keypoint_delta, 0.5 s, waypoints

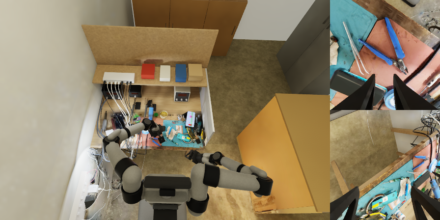R 203 1229 348, -53 82 21, -77 -57 29, 67. L -35 1293 542, 2 100 -5, -88 -1 -48, 23. Camera 1369, 2 86 51, 100 -3 0

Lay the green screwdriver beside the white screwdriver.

R500500500503503499496498502 L653506460509500491488499529
